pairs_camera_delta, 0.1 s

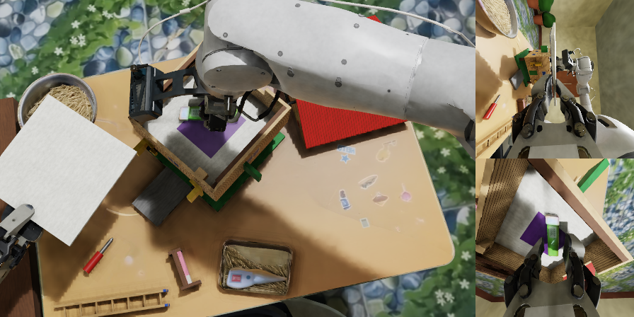R -39 -70 881, -17 25 95, 0 -97 25, 36. L -280 69 789, 55 -81 21, 0 -25 -97, 5. Camera 949, 0 -25 -97

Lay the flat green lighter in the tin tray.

R: position x=+0 y=+1 z=+5 rotation rx=+0.0 ry=+0.0 rz=-0.1 | L: position x=+0 y=+0 z=+0 grip=-5
